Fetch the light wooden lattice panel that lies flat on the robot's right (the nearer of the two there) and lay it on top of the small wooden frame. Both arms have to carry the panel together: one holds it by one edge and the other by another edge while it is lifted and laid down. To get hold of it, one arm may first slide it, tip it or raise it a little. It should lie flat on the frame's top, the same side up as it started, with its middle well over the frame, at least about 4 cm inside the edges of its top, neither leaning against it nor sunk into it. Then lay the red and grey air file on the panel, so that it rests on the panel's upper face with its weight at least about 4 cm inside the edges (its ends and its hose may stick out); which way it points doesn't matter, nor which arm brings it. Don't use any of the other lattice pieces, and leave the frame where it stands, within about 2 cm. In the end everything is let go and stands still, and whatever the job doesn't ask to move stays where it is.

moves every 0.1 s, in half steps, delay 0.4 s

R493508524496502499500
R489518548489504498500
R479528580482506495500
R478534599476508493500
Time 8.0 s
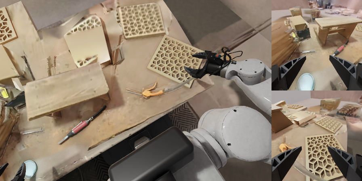C574 R569667335437558552562497578080e625599232 L368669220501559581600498501081e444634148

R472536612472510491500
R474538616467514487500
R470538618467516485500
R473536620469518481500
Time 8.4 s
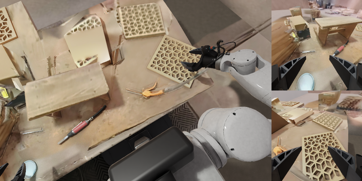C574 R567671346441565548566504575080e626600246 L368669220501559581600498501081e444634148

R473538617473520476500
R473538617475522473500
R470544611479524474500
R471546609483526471500
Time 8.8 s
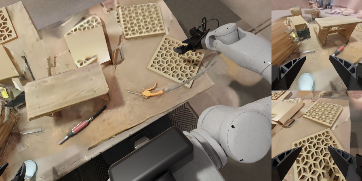C574 R561679369451579537575516564080e620597279 L368669220501559581600498501081e444634148

R473550588489526473500
R471550574496526478500
R483554542499520484500
R490552525501514488500
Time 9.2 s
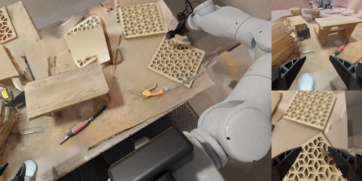C574 R556687392471591529588513546080e597590308 L368669220501559581600498501081e444634148

R498530511500508493500
R498510503
hold
hold
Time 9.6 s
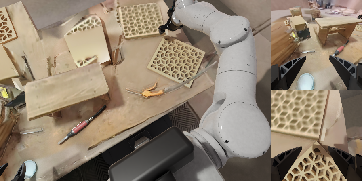C574 R552697404489595529595502531080e575597319 L368669220501559581600498501081e444634148

hold
R500532500 L500500500500500500472
R500564500 L500500500500500500472
R500562490 L500500500500500500483e496474481
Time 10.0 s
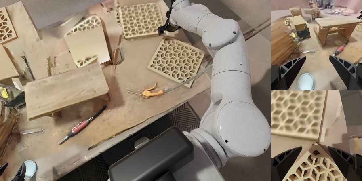C574 R551700405491595529596500529080e570601320 L368669220501559581600498501081e444634148

R502538487 Le495466475
R505514486 L503506495
R505506482
R512498482497502501500 Le495470482
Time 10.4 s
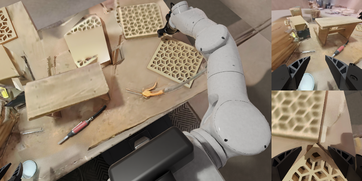C574 R551707405491595529596500529080e567606319 L368668221500558581600498501054e444634148

R520500478494504501500 Le494464477
R541502465489512498500 L521508505496502495500
R559502453485518497500 L536506515497502491500
R572502445483520496500 L558506525497504486500
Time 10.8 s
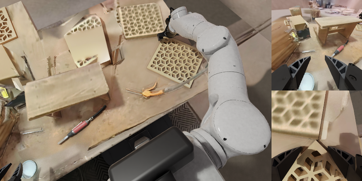C574 R553711402492595529596499529080e570606319 L368668220501558581600498501053e443630146

R578504442482522495500 L569508530496506481500e508468478
R574502442482522498500 L584510536494508477500e504462476
R572502441482522498500 L593514537491510474500
R573502439482524498500 L598514541493510475500
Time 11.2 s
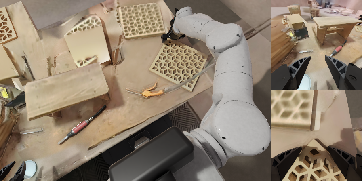C574 R560710395495597523598501520080e577603318 L373669222504560580600493499053e444627143

R572502441484524499500 L597512542493510475500
R570500441490524500500 L600512542492508473500
R570500437496526499500e559474468 L598512541492508473500
R567502434497528501500e563474461 L601512540491510474500e489484495
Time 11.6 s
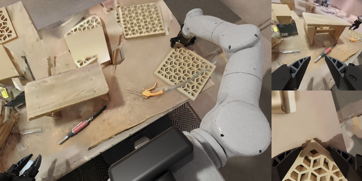C574 R575710384499599511600500503080e586600314 L389671229519562576597477495053e445623140

R568504430497526498500 L600512542491510474500e484486499
R556502439498522499500 L602514539491510474500
R542502449499518502500 L601512540491508474500
R522492479499510502500 L601510540491508474500
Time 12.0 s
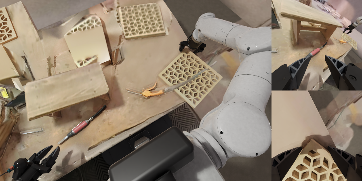C574 R588710373500600506599501484080e597597309 L408674237534562571591460492053e446623140

R513484499 L601510540491508474500
R504460505504502505500 L601512540491508474500e473504515
R502440497509504511500 L603510541491508474500e468506519
R504442459518508527500 L599512532489510478500
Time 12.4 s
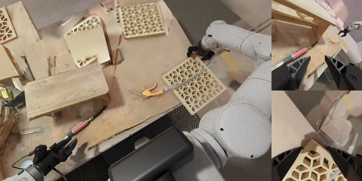C574 R598710363501600505595500470080e607595301 L427676245548560564582444490053e443624142

R501452428526512537500 L592510532490508479500
R506466402525516541500 L593510535490506476500
R500470398525516541500 L599510539488506475500e460510533
R501478392524516539500 L601514533487508477500
